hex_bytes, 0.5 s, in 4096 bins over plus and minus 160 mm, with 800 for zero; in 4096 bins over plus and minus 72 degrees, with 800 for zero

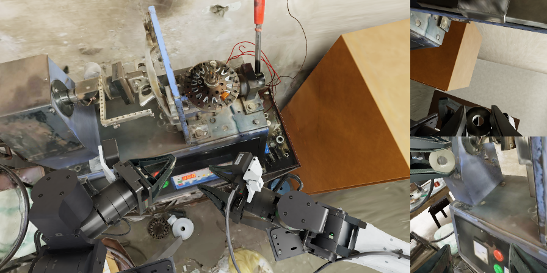R 9 527 66, -88 21 42, 47 33 82, 47. L -72 471 88, 70 34 63, 14 -93 34, 21. Camera 1015, 0 96 29, 100 0 0

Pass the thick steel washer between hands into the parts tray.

7F26F794983080C7E68377FF7EC8048067FF7F5FFF
